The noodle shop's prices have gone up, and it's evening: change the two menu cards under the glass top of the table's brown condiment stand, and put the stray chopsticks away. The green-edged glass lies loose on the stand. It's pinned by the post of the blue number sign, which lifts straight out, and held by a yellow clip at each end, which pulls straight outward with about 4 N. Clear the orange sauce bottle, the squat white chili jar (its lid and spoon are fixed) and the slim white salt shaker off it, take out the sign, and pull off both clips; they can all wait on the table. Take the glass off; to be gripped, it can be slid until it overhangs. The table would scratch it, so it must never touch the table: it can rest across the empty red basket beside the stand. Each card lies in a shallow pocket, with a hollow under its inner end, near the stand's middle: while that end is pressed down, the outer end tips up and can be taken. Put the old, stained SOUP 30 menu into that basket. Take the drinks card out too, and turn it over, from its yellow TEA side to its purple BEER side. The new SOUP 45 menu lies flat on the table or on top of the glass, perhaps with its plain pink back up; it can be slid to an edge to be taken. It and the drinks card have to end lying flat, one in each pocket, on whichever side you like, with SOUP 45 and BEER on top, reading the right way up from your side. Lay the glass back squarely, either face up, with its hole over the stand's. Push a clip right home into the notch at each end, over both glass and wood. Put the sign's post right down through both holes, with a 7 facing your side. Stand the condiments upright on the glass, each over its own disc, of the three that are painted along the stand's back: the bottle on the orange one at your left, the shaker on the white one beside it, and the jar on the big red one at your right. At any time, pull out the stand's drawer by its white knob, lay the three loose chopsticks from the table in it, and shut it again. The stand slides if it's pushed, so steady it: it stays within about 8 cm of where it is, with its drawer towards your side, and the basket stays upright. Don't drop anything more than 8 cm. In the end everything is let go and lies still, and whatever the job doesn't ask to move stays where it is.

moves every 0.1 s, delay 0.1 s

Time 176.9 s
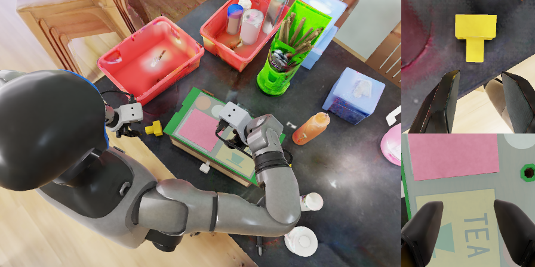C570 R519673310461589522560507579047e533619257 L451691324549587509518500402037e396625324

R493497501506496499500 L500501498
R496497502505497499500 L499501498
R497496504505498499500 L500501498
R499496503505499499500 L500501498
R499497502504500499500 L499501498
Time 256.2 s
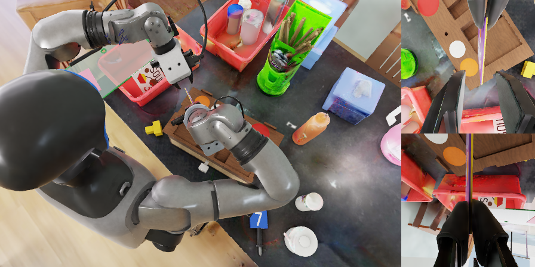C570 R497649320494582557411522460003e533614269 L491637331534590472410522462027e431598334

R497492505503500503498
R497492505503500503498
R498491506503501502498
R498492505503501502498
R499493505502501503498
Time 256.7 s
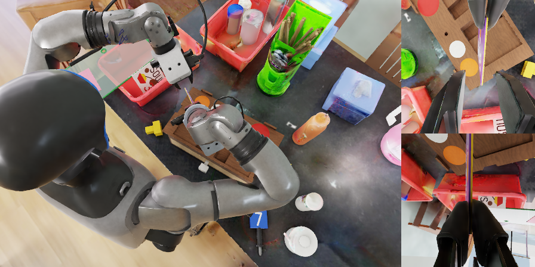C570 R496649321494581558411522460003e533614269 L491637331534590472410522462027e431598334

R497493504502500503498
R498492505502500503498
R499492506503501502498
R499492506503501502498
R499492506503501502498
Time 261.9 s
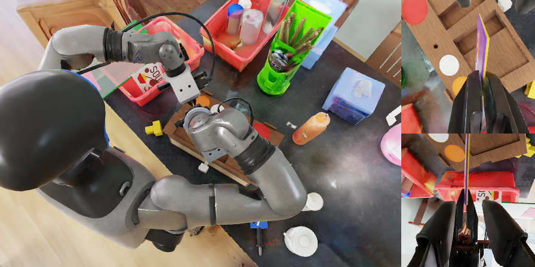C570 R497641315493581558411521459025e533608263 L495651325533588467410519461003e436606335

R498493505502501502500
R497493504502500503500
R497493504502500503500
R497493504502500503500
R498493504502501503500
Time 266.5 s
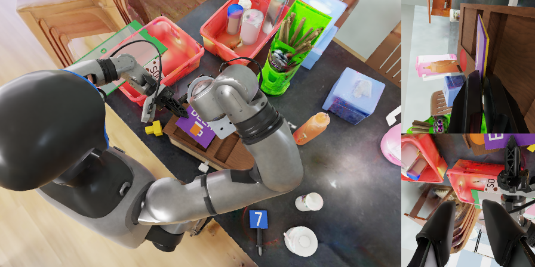C570 R501624321498582557418532452025e529597272 L490668323577536446464593511003e424633332

R497492503502500503500 L501498498
R496493503502500503500 L500498498
R496493503502500503500
R496493503503500503500
R496493503503500503500
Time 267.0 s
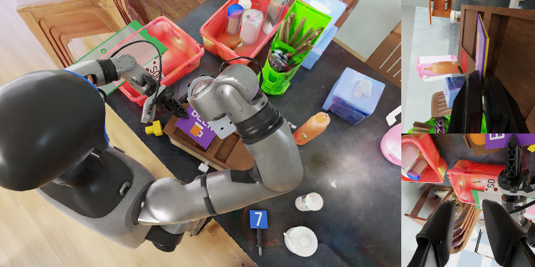C570 R501623321499582557418532452025e529597272 L491668322576535446465593511003e424633332

R496492503503500503500
R496491503503500503500
R496492503503500503500
R496492503502500503500
R496492503503500503500
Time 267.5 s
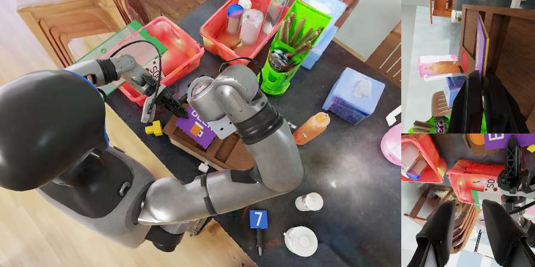C570 R501624321498582557418532452025e529597272 L491667322577535446465593510003e423633332

R496492503502500503500 L497504499501498500498
R496492503502500503500 L494508496502497500498
R496492503502500503500 L495510496502498499498
R496493503502500503500 L499508497
R496493503502500503500 L501509501
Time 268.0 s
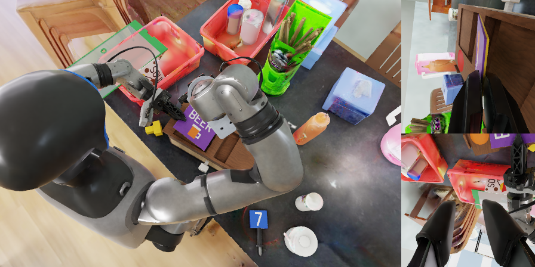C570 R501623321499582557418532452025e529597272 L489670321578535448465593509003e420635331

R496493503502500503500 L502510502
R496493503502500503500 L503510502503500500498
R496493503503500503500 L502510501505501499498
R496492503503500503500 L503510499508500497498
R496493502502500503500 L502512497510500496498
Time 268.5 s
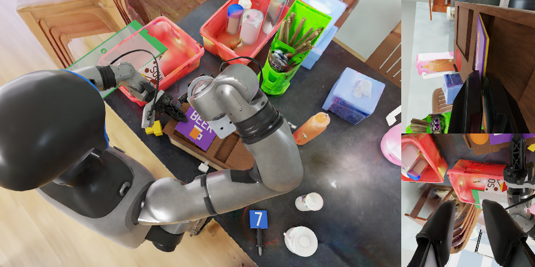C570 R501623321498582557418531453025e529597272 L490673322579534449467594512003e422636330

R497495502 L502508497508501497498
R497495502 L502505498506501499498
R497495502 L501504499503501500514
R497495502 L502504499502501500512
R497495501 L501503499501501501508
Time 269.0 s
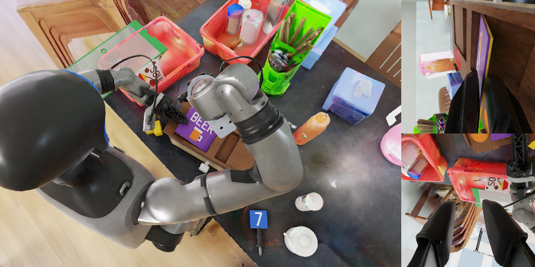C570 R501623322498582558418531453025e529596272 L490675321581534452471594518009e420637330

R497495501 L499503499
R497495501 L499502499
R497495501 L500501498
R497495501 L495500502
R497495501 L489499505
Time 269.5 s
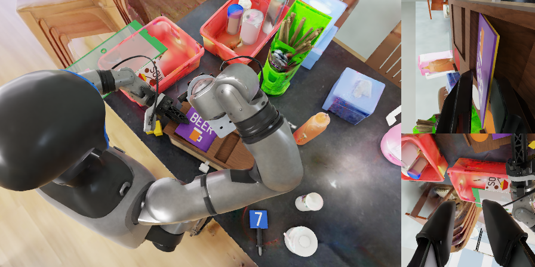C570 R501623322498582558417531453025e529596272 L490675321581535453470594518013e420637330

R497495502 L486498506
R497496502 L485498506
R498495502 L485498506
R497495501 L485499506
R497495501 L487492506
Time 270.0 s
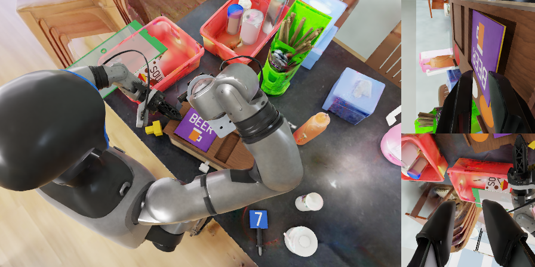C570 R501623322498582558418531453025e529596272 L485674325581534453470594518013e417635330

R497496501 L488486506
R497496501 L489476504
R497495501 L492470503
R497495501 L496478501
R498495501 L500489499
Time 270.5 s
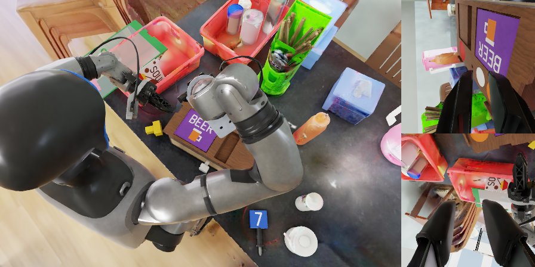C570 R501623322498582558418531453025e529596272 L479666328580536453469593519013e412630331

R498495502 L501497500
R498495502 L500498501
R497495501
R497496501 L501499502
R497496501
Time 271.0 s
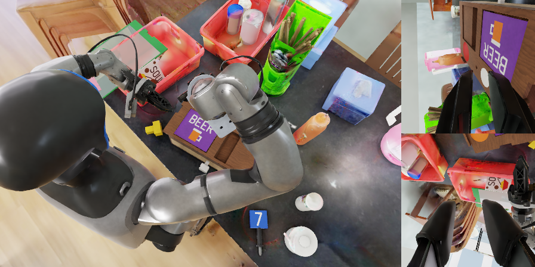C570 R501623322498582558417531453025e529596272 L479665327580535452470594518013e412629332

R497496501
R497496501
R497495501
R497495502
R497496502
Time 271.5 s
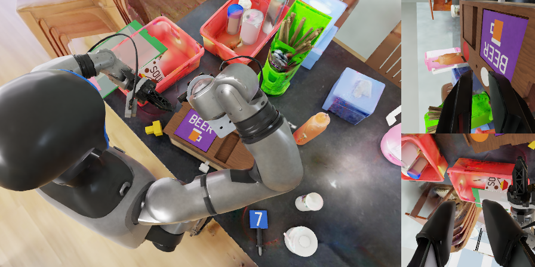C570 R501623322498582558418531453025e529597272 L479664328580535452470594518013e410629331

R498495502
R497495501
R496497502499501507500 L490505493503495499500
R495499503497503512500 L480511486506490498500
R495499504497506518500 L473512480508486496500
R494497505498507521500 L475507480510485493500
R494495505500505517500 L483503486509489494500
R494493505501504517500 L481502488509488494500
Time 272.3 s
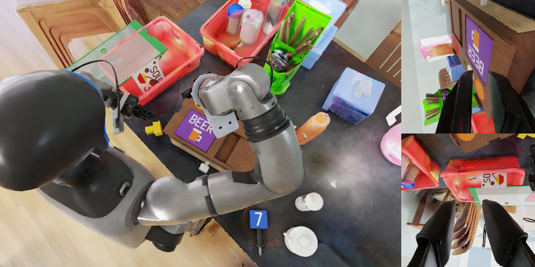C570 R500625322488584553410513458025e530599271 L468670322588537470468593520013e396628323

R495493506502505519500 L474506490510485494500
R496493506502505515500 L477507491508488496500
R497491507504505516500e503504490 L478503493508488494506
R498491508504506519500e504506487 L471505494508485494506
R501494509504507522500 L460509493508481495505
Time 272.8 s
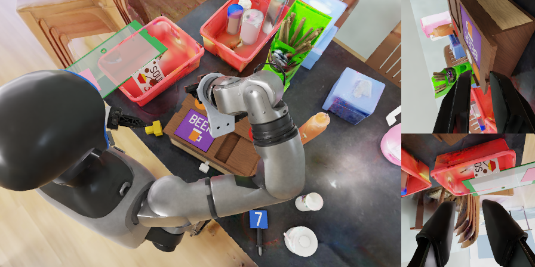C570 R499626323473580553407491465025e532604269 L458672319595532494471592524017e387625314

R499492510504507524500 L461506495509481494500
R501490510505507524500 L460506498508481494500
R502489510506507523500 L459507500507480495500
R504490509507507523500 L458507501506480495500
R506490508508507523500 L456507504505479496500e492507476
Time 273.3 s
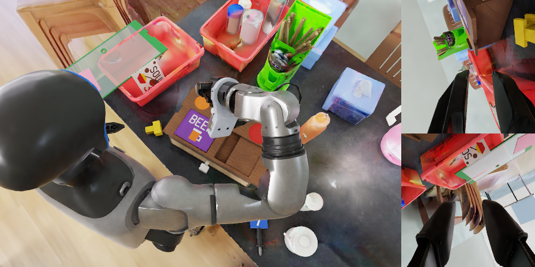C570 R500629326454568557412460476025e533611263 L442674320594520527473592527020e381625306

R507491506508507523500 L455508505503479496500e493507475
R507491505508506522500 L455506507503478496500
R507494503509506522500 L457505510503478496505
R507496501509506522500 L457507508502478496505
R507499497509506522505 L457508508500478497500
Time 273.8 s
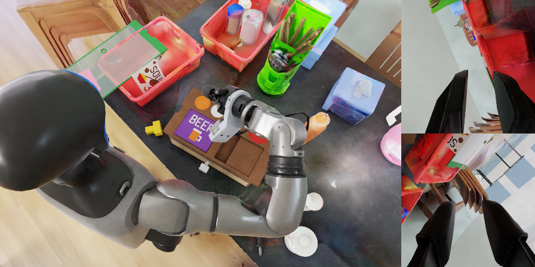C570 R503633326441548565428432485025e533619255 L425676326581507558473593526023e379629296

R505498494510506521505 L456508507499478497500
R504501490509506521500 L457508507498478497500
R503500488509506520500 L460508506498479497500
R503495492508504513500e493509484 L471508501497486499500
R503493494508503509500e495504487 L475508499496488500500
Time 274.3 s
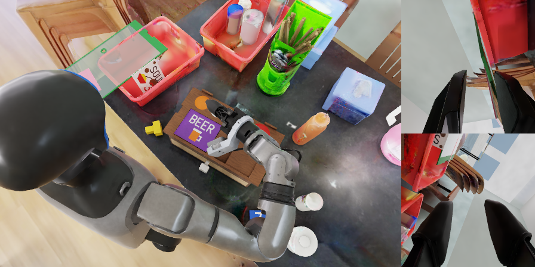C570 R505640321436524573453412488030e529630245 L409677333559499581473594521025e380633291

R502494494507503507500 L477508498496489500500e500502485
R501497493505503508500 L477508498496488500500e500502484
R500496494505502506500 L480507497496491501500
R501493497505501503500 L489505496497496502500
R501492500504501501500 L489507493496496502500
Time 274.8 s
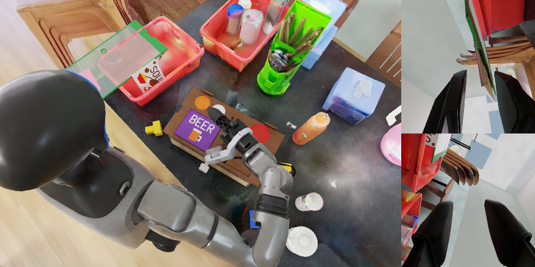C570 R505642317437514576463408486030e527632240 L401678337544497590473595517025e380634288

R501491501504500500500 L488508493496495501500
R501492501503500500500 L487508494495494501500
R501492501503500501500 L488507494496494501500
R501493501503500501500 L488507494496495501500e500500489
R501493501503500500500 L488508493496495501500e501501488
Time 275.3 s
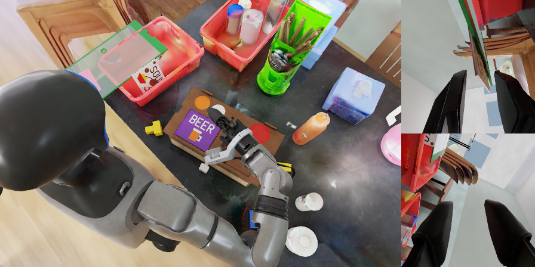C570 R505642317437513577463408486030e526632239 L398679338537496593473595514025e381635287

R501493501503500500500 L492506493496498502500
R501493501503500500500 L496505492496500502500
R501493501503500501500 L498505491495501502500
R501492501503500501500 L498505490496502502500
R501492501503500500500 L499506490496502502500
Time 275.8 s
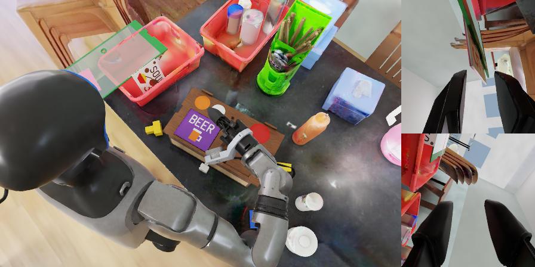C570 R505642317437513577463408485030e526632240 L396679339532496595473596513025e381636285

R500493501 L498506490496502503500
R501493501 L499505490496502502500
R501493501 L499505490496502502500
R500493501 L499505490496502502500
R501493501 L499505490496501502500
R501493501 L499505490496501502500
R500493501 L499504493497501502500
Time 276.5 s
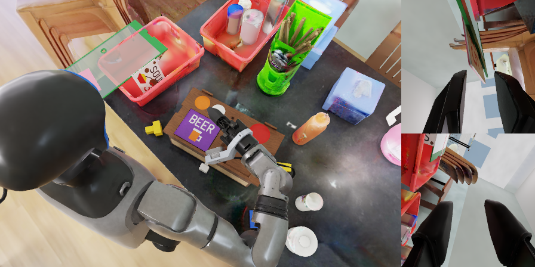C570 R505642317437513577463408485030e526633240 L395679338533497594473596512025e381636285

R500493501 L499505493497501502500
R501493500 L499505493497501502500
R501493501 L499505493497501502500
R501493501 L499504493497501501500
R501493501 L499504493497501501500
R501493500 L499503495
R501493500 L499503496
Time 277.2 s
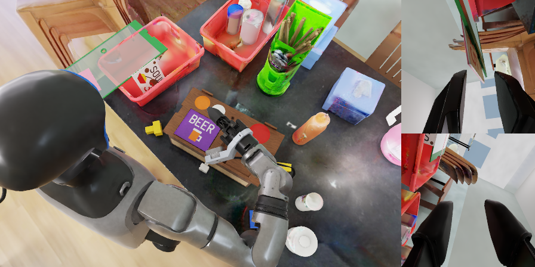C570 R505641317437513577463408485030e526633240 L395680337533498594472595511025e381636284

R501494501 L499503496
R500494501 L499503496
R500495500 L500502496
R500495500 L500502496
R501495500 L500502496
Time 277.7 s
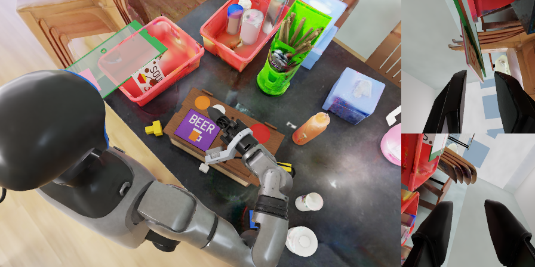C570 R505641317437513577463408485030e526632240 L395680337533499594472596511025e381636284

R501494501 L499502497
R501494501 L499502497
R501495501 L499502497
R501495501 L500501497
R501495501 L500501497
R501495501 L500501497
R501495501 L500501497
R501495500 L499501497
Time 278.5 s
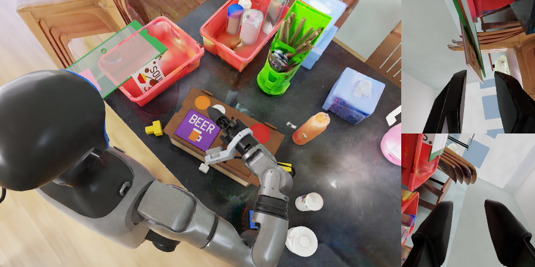C570 R505641317437512577463408484030e526632240 L395680337533499594472596510025e381636284

R501496500 L500501498
R500497500
hold
hold
hold
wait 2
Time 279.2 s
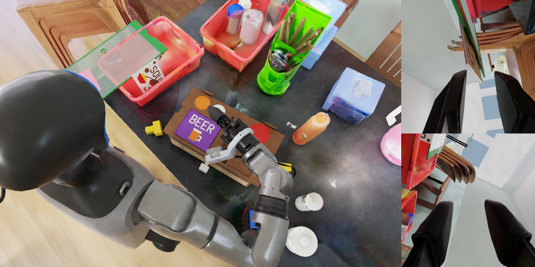C570 R505640317437511577463409483030e526632240 L395680336533500594472596510025e381636284

hold
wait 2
L501499501500496498500
L503498501500491496500
L505497501500485493500
L504497502500481491500
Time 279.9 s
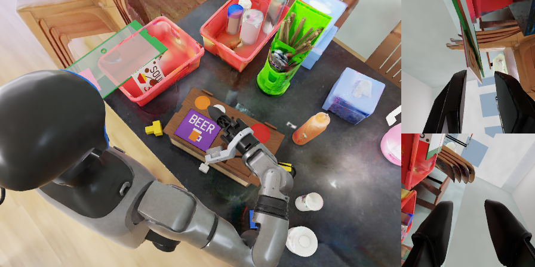C570 R505640317437511577463409483030e526632240 L396680336529500596474596508025e381636283

L504496503500479491500
L504496503500479491500
L505496502500479491500
L505496502500480490500
L506495502501480490500
